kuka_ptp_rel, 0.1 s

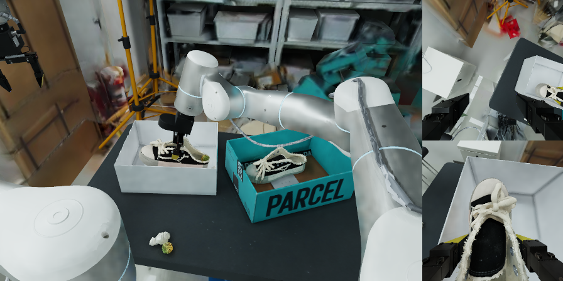R joints -103 7 -6 61 -65 26 34, 815 289 147, -9 29 -95, 97 26 -1, 73. L joints 91 85 -39 61 108 -35 -89, 714 721 425, 1 -3 -100, 46 -89 3, 84. Camera 64 5 830, 77 15 -63, 19 -98 0

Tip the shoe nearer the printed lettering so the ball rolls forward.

R: PTP_REL {A1 0.22, A2 -1.77, A3 2.49, A4 -1.70, A5 -5.17, A6 -4.53, A7 1.59}
R: GRIP(32.5)
